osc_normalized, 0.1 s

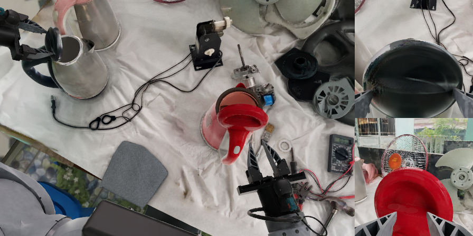R 289 -125 321, 84 52 -13, 52 -85 1, 26. L 391 488 255, 43 -51 -75, -76 -65 0, 71. Camera 97 -5 942, 30 11 -95, 34 -94 0

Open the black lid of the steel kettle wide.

[0.000, 0.000, 0.000, 0.000, 0.000, 0.000, 0.37, -0.001, 0.004, -0.005, -0.008, -0.005, -0.002, -0.57]
